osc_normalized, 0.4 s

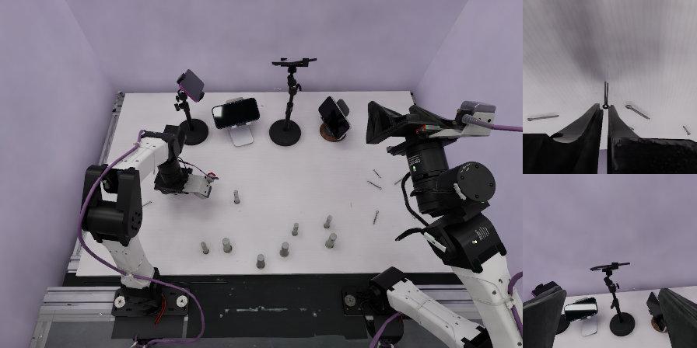R 240 -234 495, 96 10 28, 19 -93 -30, 87. L 318 299 43, -1 2 -100, -98 18 2, 5. Camera -183 13 960, 52 0 -85, 0 -100 0

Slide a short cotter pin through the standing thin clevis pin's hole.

[0.000, 0.000, 0.000, 0.000, 0.000, 0.000, -1.00, -0.098, -0.249, 0.018, -0.006, -0.005, 0.440, 1.00]
